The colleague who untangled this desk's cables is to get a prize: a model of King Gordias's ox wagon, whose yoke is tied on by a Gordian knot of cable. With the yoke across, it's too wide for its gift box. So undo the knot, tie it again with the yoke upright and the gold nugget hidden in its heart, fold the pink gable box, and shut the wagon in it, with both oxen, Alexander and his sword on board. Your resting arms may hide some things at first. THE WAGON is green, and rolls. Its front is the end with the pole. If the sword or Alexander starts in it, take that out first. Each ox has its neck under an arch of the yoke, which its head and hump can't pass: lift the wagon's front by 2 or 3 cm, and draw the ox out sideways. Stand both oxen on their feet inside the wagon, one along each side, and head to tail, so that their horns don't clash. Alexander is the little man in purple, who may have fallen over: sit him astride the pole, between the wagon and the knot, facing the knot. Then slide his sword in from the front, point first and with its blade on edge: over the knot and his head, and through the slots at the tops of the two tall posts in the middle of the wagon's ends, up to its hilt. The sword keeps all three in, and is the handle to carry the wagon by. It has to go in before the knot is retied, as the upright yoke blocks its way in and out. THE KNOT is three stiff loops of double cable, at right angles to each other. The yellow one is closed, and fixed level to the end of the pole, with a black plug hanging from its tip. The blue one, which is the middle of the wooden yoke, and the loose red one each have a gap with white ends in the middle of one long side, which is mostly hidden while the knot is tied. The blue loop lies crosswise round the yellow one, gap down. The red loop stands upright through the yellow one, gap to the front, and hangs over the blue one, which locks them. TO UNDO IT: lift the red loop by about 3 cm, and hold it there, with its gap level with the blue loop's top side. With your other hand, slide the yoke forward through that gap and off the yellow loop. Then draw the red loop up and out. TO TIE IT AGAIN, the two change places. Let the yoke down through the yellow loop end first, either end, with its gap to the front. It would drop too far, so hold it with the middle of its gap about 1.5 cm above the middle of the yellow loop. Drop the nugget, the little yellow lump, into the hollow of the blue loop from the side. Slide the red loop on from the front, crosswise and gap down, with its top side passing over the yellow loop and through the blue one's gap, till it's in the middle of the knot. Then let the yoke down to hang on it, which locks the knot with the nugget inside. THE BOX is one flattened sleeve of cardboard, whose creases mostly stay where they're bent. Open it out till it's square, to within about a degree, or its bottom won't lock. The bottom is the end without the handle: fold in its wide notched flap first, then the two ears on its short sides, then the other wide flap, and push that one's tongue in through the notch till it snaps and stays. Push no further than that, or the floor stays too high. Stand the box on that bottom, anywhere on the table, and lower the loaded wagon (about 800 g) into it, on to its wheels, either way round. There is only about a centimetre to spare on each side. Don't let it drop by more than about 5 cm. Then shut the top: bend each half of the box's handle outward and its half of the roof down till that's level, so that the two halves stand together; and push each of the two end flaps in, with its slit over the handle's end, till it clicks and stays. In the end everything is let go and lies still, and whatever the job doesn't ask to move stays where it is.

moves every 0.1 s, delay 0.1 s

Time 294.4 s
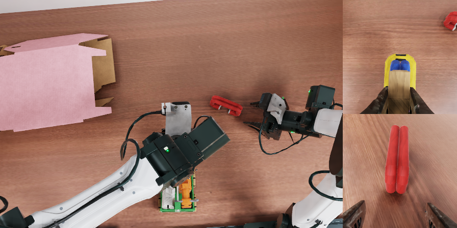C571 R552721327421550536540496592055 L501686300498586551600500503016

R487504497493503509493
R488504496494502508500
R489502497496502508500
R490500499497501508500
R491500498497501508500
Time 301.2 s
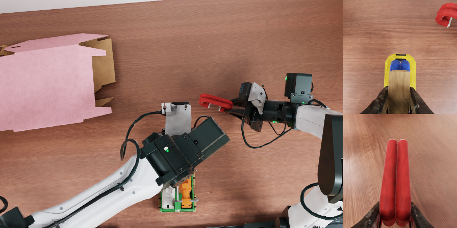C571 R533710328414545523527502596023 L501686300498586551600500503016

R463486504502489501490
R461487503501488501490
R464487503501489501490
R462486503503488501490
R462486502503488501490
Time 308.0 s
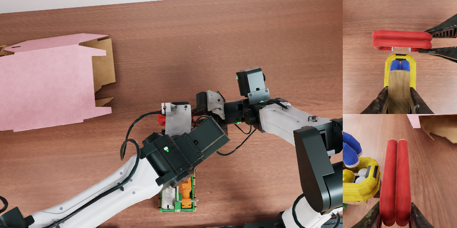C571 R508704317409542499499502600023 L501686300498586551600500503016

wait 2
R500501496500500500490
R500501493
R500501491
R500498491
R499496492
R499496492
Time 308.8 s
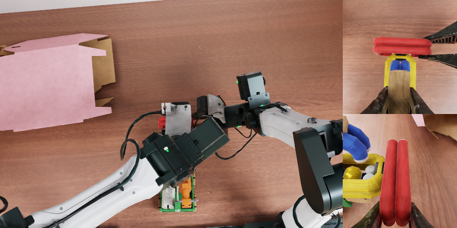C571 R509706314409542498499502600023 L501686300498586551600500503016

R499496494
R500497496
R500497498
R499497499
R499497499
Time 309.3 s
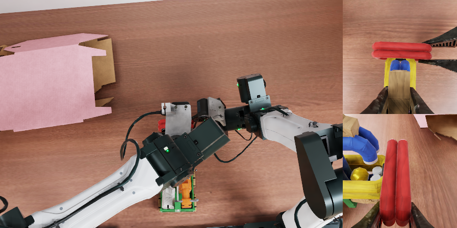C571 R508705313409542498499502600023 L501686300498586551600500503016

R499497499
R499497499
R500497499
R500498500
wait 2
R500499496500501499509
R500498492
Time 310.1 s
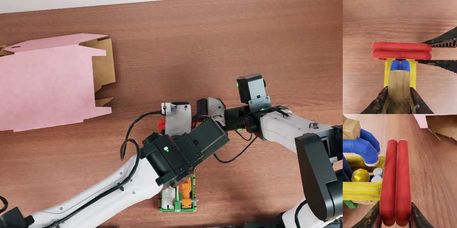C571 R508705313409542499499502600023 L501686300498586551600500503016

R500498488
R500499488
R500499486
R499498486
R499498489
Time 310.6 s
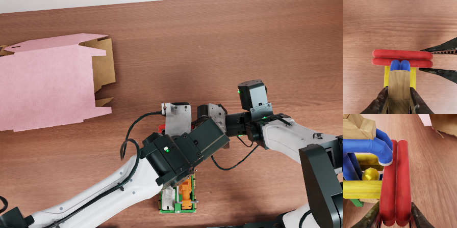C571 R509705309410544502502500600024 L501686300498586551600500502016

R498498487497499501500
R498498485497499502500
R498498484497498502500
R498499485496498502500
R499498489
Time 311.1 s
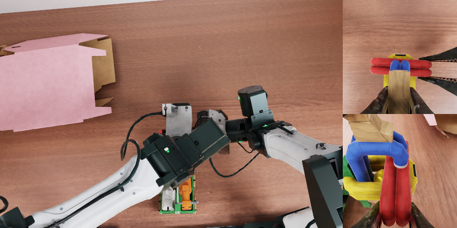C571 R509705306410545501502501600024 L501686300499586551600500502016

R499498489
R499498493
R499498497
R499498499
R499498499
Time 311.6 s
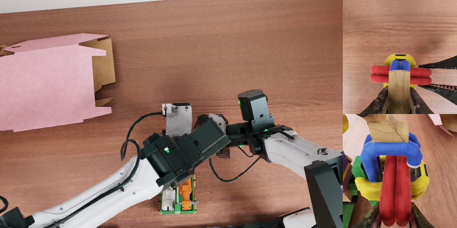C571 R509705303410544500502503600024 L501686300499586551600500502016

R499498499
R499498499
R499498499
R499498499
R499498499
R499498499
R499498499
R499498499
R499498499
R499498497
R499499495500498502500
R499499495
R499499495
R499499495
R499499496
R500499496
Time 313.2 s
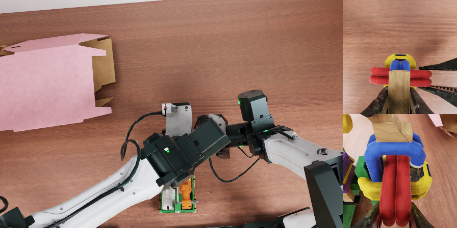C571 R509705303410544500501502600024 L501686300498586551600501502016

R500499496
R500500496
R500500496
R500499496
R500499496
R500500497
R500500497
R500499497
R500500497
R500500497
R500499497
R500500497
R500500497
R500500497
R500500497
R500500497
R500500497
R500500497
R500500497
R500499497
R500499497
R499499498
R500500498
R500500498
R500499498
R500499498
R499500498
R499499498
R500499498
R500500498
R499499498
R500499498
R500500498 L500503500500500501500
R500500498 L500506500
R500499498 L500508500500500502500
R500499498 L500511500499500503500
R499499498 L500513500499500504500
R499499498 L500515499499500505500
R499499498 L500515499499500505500
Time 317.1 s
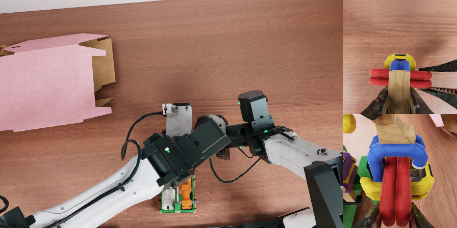C571 R509705302410544500501503600024 L501687300498586551600501502016

R499499498 L499513500499500504500
R499499498 L499511500499499503500
R499499498 L498510500499499503500
R499499498 L498510500499499503500
R499499498 L499510500499499503500
R499499498 L498510500499499503500
R499499498 L498510500499499503500
R499499498 L498510500499499503500
R499499498 L499510500499500503500
R499499498 L498510500499499503500
L498509499
L498508500
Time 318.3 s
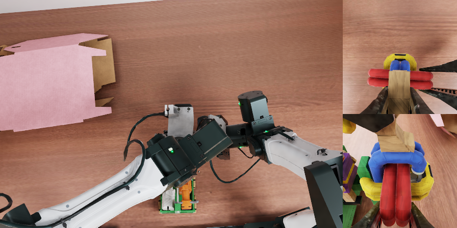C571 R509705302410543500501503600024 L502688300497586551600503502016

L498508500
L498508500
L498508500
L498508500
L498508500
L498507500
L498506500
L498504500
L498503500
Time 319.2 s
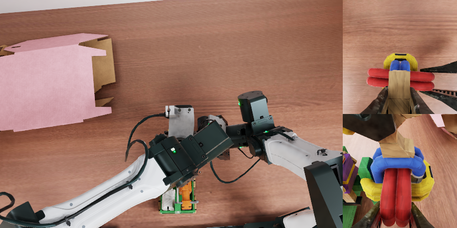C571 R509705302410543499501503600024 L502689300495586551600504502016

L498503500
L498503500
L498503500
L498503500
L498503500
L499502500
L499502500
L499502500
hold
hold
hold
hold
L500500500
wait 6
L500500500500500500528
L500500500500500500528
R503502505 L503498498499501498514
R505504510501504497500 L506494497499501495500
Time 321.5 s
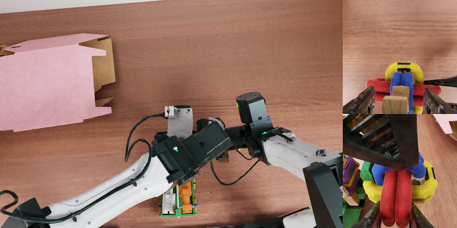C571 R507703299408540495496504600024 L500691301491585552600508504043

R505504510501504496500 L507494496499502495500
R505504511501505496500 L507494496498502495500
R505504512502505496500 L507494495498502495500
R505504513502505496500 L508494495498502495500
R505504513502505496500 L508494495498502495500
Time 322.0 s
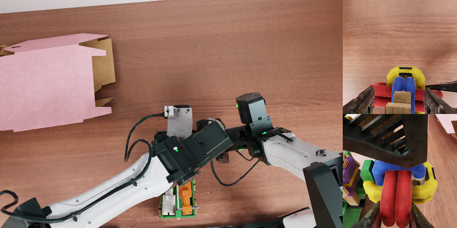C571 R507704298408540494495505600024 L499691301490585553599509505043

R505504513502505496500 L508494495498502494500
R504504513502505496500 L508494495497502494500
R504504513502505496500 L508494495497502494500
R505504513502505496500 L509494495497502494500
R505504513502505496500 L509494494497502494500
R505504513502505496500 L509494494497502494500
R505504513502505496500 L509494494497503494500
R505504513502505496500 L509494494497503494500
R504504512502505496500 L509494494497503494500
R503504511502504497500 L509494494497503494500
R503503511502504497500 L509494494497503494500
R503503511502504497500 L509494494498502495500
R503503511502504497500 L507493496499502495500
R503503511502504497500 L506492497500501496500
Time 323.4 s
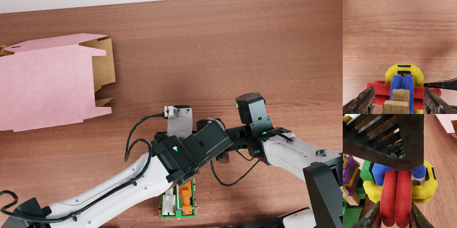C571 R507704298408540494496505600024 L500692301491586551600507504043

R503503511502504497500 L505492498500501496500
R503503511502504497500 L505493498500501497500
R503503510502504497500 L505493498500501497500
R502502509502503498500 L505492498500501497500
R501500507 L505492498500501497500
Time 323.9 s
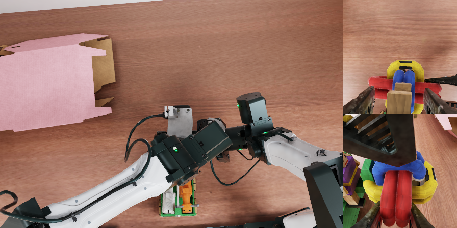C571 R508705300409542496498504600024 L500692300492586551600507504043

R500500505 L505492498500501497500
R500500505 L505492498500501497500
R500500505 L505492498500501497500
R500500505 L504492499501501497500
R500500505 L504492500
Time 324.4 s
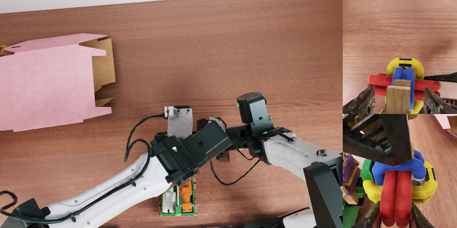C571 R508705300409542497498504600024 L500691300493586550600506504043

R500500505 L502495501
R500500504 L502497501
R500499503 L502497500
R500500503 L502497500
R500500502 L502497501
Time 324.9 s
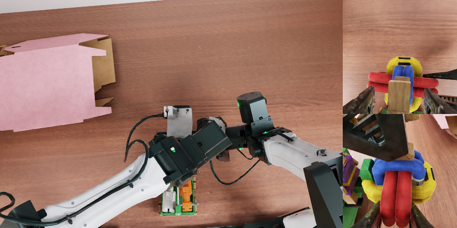C571 R508705300409542498499503600024 L501690300494586551600505504043

R500500502 L502497501
R500500502 L502497501
R500500502 L502497501
R500500502 L502497501
R500500502 L502497500
L501498500
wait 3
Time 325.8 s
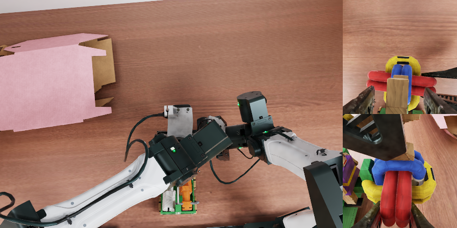C571 R508705301409542498499503600024 L501690300494586551600504504043

hold
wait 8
R500500500500500500540 L501485498500500500507
R500500500500500500540 L501470495500500500507
R500502497500499500526 L504459496
R500503495499499499508 L504467498502499497500
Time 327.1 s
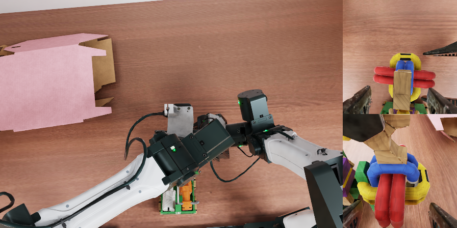C571 R508704302409542499500502600067 L501682299494586550600505502049

R500503495 L496471503501495493500
R500503495 L487471505500491490500
R500504494 L489478505499492491500
R514498494499499499527 L482491508499489488500
R528492494499499499527 L476506509497487486500
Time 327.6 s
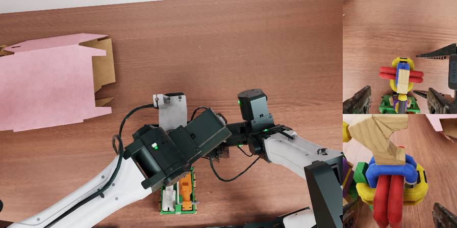C571 R509704303410543499501504600078 L499670299500586552600496508049

R522489496504498501512 L480512506497489490500
R520484505513495503495 L481514502495491491500
R525486507513495502495 L483515503495491490500
R530488510514496502495 L479515505495489489500
R530492513522497499495 L476513506496487486500
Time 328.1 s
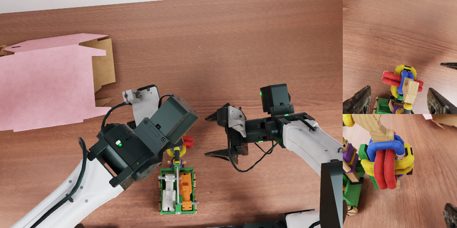C571 R523700306411545503506506600091 L490669303507585552594477524049

R529495513527499497495 L473513507496486483500
R530496512528501494495 L469515506495485481500
R531496510527502492495 L469515505495486480500
R533504508527502489495 L469516504495486480500
R534513506525503487495 L469517503496487479500
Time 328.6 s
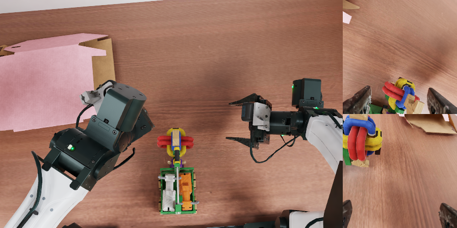C571 R538696316415546525513473595081 L476668308517582555578455543049

R534522501522503486495 L467518502497488480500
R533528497519503485495 L465519501499490480500
R521524492513501488495 L478518499498494485500
R514522489509500490495 L479519497499497486500
R511521488507500491495 L475519498502497486500
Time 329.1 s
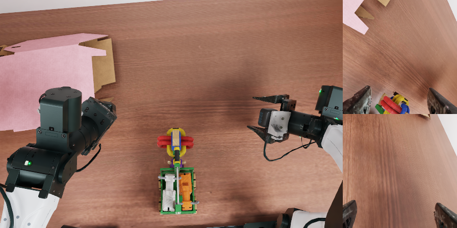C571 R551701321424549543514447584073 L462670310522576562558439554049

R512520489506500492495 L470520497503496487500
R508519488503500493495 L471519495504497488500
R505518488502499495495 L470519494505498488500
R503519487501499495495 L468520494506498488500
R501518486499499497495 L481517495504502491500
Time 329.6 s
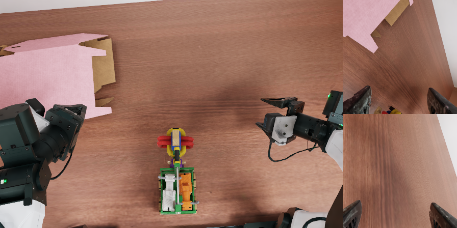C571 R557703322430550551511437577063 L445673310523566571539427555049

R497516485498499498495 L483518495504502490500
R495515485497499499495 L477519496506501489500
R494515485496498499495 L469524495506498488500
R494514486496498500495 L480522496504501489500
R494513486496498500495 L481519496505501489500
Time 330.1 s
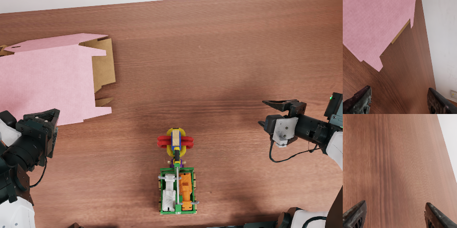C571 R558704322431550552510435575053 L430677309523557579525418551049

R494513486496499500495 L476517496508500489500
R494512486496499500495 L468519494509497487500
R494513486496499500495 L481517494506500489500
R494513486496499500500 L483517494507500489500
R494513486496499500500 L478518494510499490500
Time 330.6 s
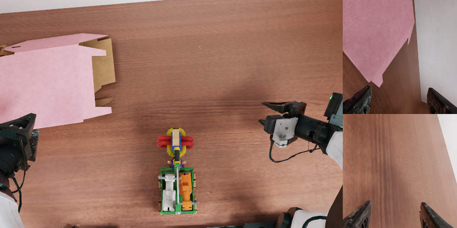C571 R558704322431550553510434575045 L417680309522547585514412545049

R494513485495499500500 L470523492510496488500
R493513485495499500500 L483521492506499488500
R495510489497499500500 L485521492507499489500
R495508490497498500500 L480521493510498491500
R495508490497498500500 L475528490510496490500
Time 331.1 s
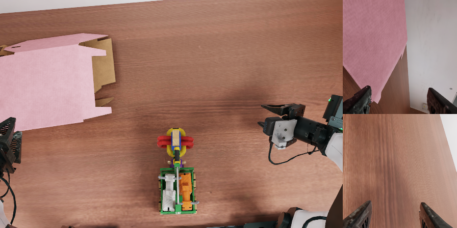C571 R558705321431551552510436576045 L403684308517535592508406534049

R495507491497499500500 L478532489509497487500
R495507491 L481533489509497488500
R495507491497499500500 L483533489509497488500
R495507491497499500500 L485534488507497487500
R495507491497499500500 L488533488506498486500
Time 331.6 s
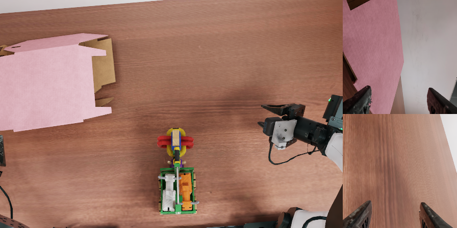C571 R558705321431551552509435576045 L387693306508518598508402518049

R495507491497499500500 L494528489505499487500
R495507491497499500500 L497524491504499487500
R495506492 L498520492503500489500
R497503495 L498519492502500489500
R498501497 L497516493502500491500
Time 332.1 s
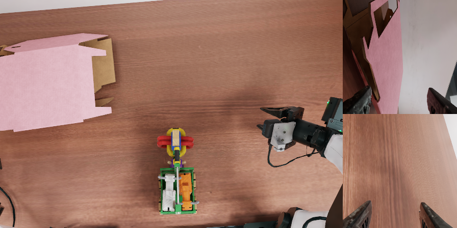C571 R557707320431552551510437577045 L381698305506511599504401511049

R498500498 L496513494502500493500
R498500498 L496512494502500494500
R498500498 L497513494501500494500
R498500498 L499512494501500494500
R498500498 L503509495500500496500
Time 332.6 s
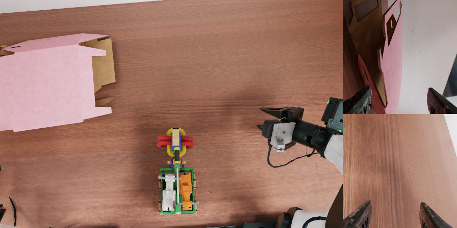C571 R557707320431552551510437577045 L378701305504508600502400508049

R498500498 L507507495500500496500
R498500499 L507507495500501497500
R499499499 L507507495499501496500
L507508495499501496500
L507507495499501497500
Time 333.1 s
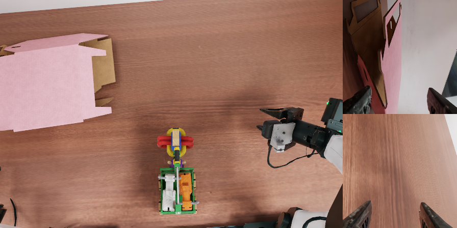C571 R557707319431552551509437577045 L378701305504508600501400507049

L507506495
L507506495
L506505495
L506505495
L506505495
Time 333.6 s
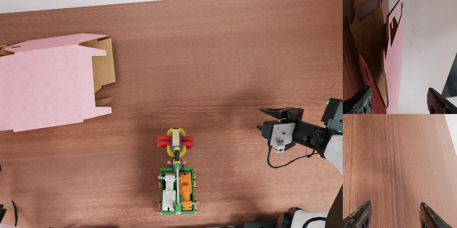C571 R557707319431552551509437577045 L378701305504508600500400508049

L506505495
L506505495
L506505495
L506505495
L506505495
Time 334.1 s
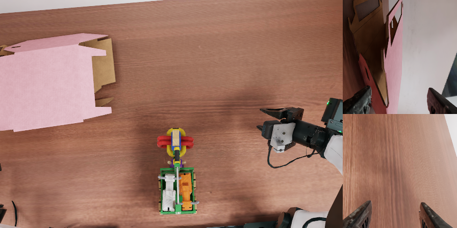C571 R557707319431552551509437577045 L378701304505508600500400508049

L505504497
L504503498
L502502499
L502502499
L501502499
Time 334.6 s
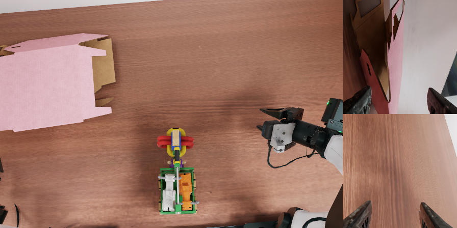C571 R557707319431552551509437577045 L379702303505508600499400508049

L501502499
L501502499
L501502499
L501502500
L501502500
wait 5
L502509510501503500495
L504516520502507500495
L503515518501506498495
L500506521500503498495
L496498522501499501495
L494497519501498502495
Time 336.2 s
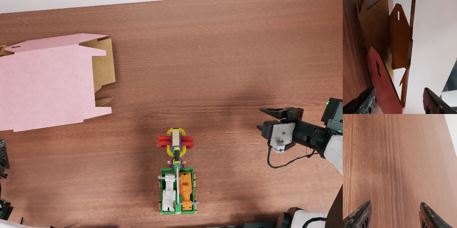C571 R557707319431552551509437577045 L381707308511507599499400507041

L493500519500497499495
L492500518500497499495
L493499520500498500495
L494498518500498501495
L494498516500498501495
